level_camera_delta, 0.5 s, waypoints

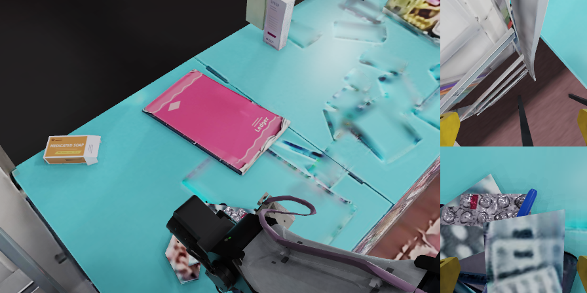R 48 653 280, 19 85 49, 77 18 -61, 94. L -397 391 179, -2 90 43, 100 -1 6, 94. Camera 698, 0 79 61, 100 0 0

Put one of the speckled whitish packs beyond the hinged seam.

R503510497499500499500
